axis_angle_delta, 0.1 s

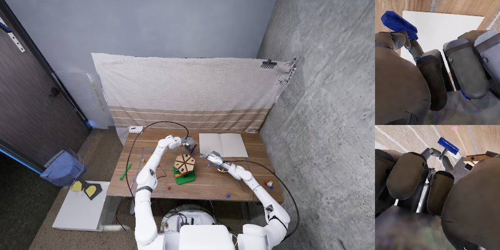R 579 -86 209, 33 58 -75, -65 -43 -62, 92, tips -25 -114 238, -28 -219 239, 4 -138 136, 28 -137 128, 36 -151 114. L 682 1 199, 0 -4 -100, 79 -61 3, 5, tips -48 160 216, -47 171 217, -24 140 124, -1 144 121, 16 150 113. Camera -42 73 1317, 67 -2 -74, -2 -100 1

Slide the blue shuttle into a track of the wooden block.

right position: 0.0 0.0 0.0; rotation: 0.18 -0.54 0.83 0.1; gripper: 9.4; thumb: 0.0 0.0 0.0; index: 0.0 0.1 0.0; middle: 0.0 0.0 0.0; ring: 0.0 0.0 0.0; little: 0.0 0.0 0.0
left position: -1.5 -1.8 0.8; rotation: 0.30 -0.17 -0.94 4.8; gripper: 0.0; index: 0.0 0.0 0.0
